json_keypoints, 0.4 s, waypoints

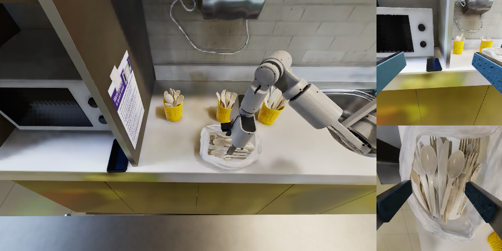R 438 -163 94, 1 11 -99, 100 -9 -1, 78. L 159 280 136, 100 -9 1, -9 -100 0, 94. Base. Head 0 52. Camera 60 -1 681, 62 0 -78, -1 -100 0
{"right": {"points": [437.3, -176.8, 213.1, 389.2, -158.7, 94.2, 486.6, -167.7, 93.6]}, "left": {"points": [39.5, 290.7, 134.5, 154.0, 223.4, 135.7, 164.0, 336.9, 135.4]}, "base": [0.0, 0.0, 0.000], "head": [0.000, 0.901]}

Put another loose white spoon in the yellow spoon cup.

{"right": {"points": [442.1, -181.9, 204.9, 416.8, -165.5, 84.7, 477.8, -177.1, 86.3]}, "left": {"points": [39.5, 290.9, 134.4, 153.9, 223.3, 135.7, 164.2, 336.9, 135.5]}}
